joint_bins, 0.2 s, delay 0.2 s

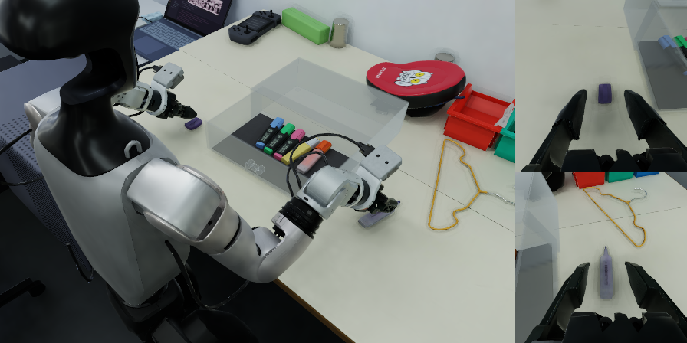R joints -27 -14 -14 -6 22 70 -16, 387 -238 61, 77 -18 -61, -22 -97 1, 51. L joints -3 45 8 -19 -55 59 11, 317 260 59, 78 -1 -63, 0 -100 1, 51. Camera -181 -432 667, 53 48 -70, 68 -74 0

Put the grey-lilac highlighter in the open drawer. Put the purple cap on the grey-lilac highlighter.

128 128 128 127 129 129 128 159 128 128 128 128 128 128 128 159
